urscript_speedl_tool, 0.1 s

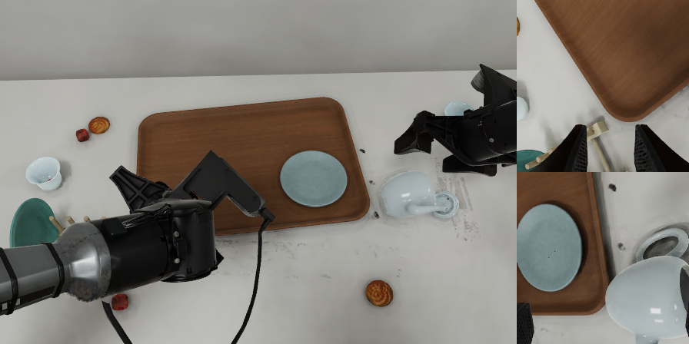R 234 537 388, -44 84 31, 88 47 -2, 87. L -134 534 295, -28 78 55, 69 57 -46, 27. Camera 672, -1 83 56, 100 2 0

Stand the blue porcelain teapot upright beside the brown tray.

speedl(in_tool([-0.006, 0.051, -0.013, 0.11, -0.08, 0.69]), a=5) # right
rq_move(31) # right
speedl(in_tool([-0.095, -0.115, 0.003, -0.06, -0.23, -0.54]), a=5) # left
rq_move(184) # left
